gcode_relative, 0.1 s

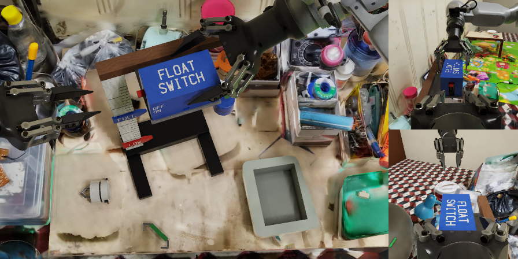R 481 -30 430, -23 84 -49, 96 27 1, 84. L 429 106 467, 32 -85 -42, -93 -35 0, 33. Camera 121 -30 1148, 36 -2 -93, -4 -100 0

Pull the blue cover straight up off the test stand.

T1 G91 G1 X-0.9 Y1.6 Z-0.4 A0.0 B0.0 C0.0 S84.5
T2 G91 G1 X0.0 Y0.0 Z0.0 A0.0 B0.0 C0.0 S31.2
